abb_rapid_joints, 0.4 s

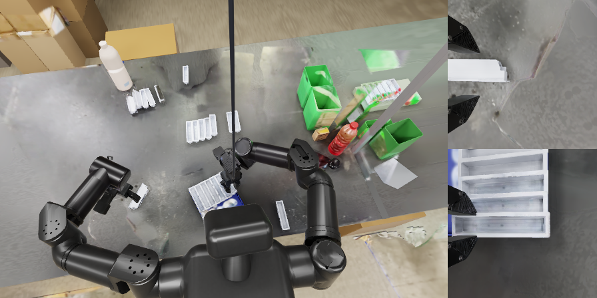R joints 100 -163 -78 -72 -151 53 -62, 382 -32 63, -11 -5 -99, 40 -92 0, 27. L joints -69 69 -78 -93 -115 -78 14, 376 449 76, 0 0 -100, 47 88 0, 59. Camera -26 19 1268, 46 -2 -89, -9 -100 -2
T_ROB_R: MoveAbsJ [100.0,-163.3,-77.6,-72.2,-151.4,53.4,-61.5], vmax, fine, tool0;
T_ROB_R: g_MoveTo 26.8;
T_ROB_L: MoveAbsJ [-69.1,68.9,-78.2,-93.3,-115.5,-78.2,14.4], vmax, fine, tool0;
T_ROB_L: g_MoveTo 58.6;

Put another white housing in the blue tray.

T_ROB_R: MoveAbsJ [100.3,-163.1,-77.6,-72.6,-150.6,52.7,-61.3], vmax, fine, tool0;
T_ROB_R: g_MoveTo 39.7;
T_ROB_L: g_MoveTo 59.7;
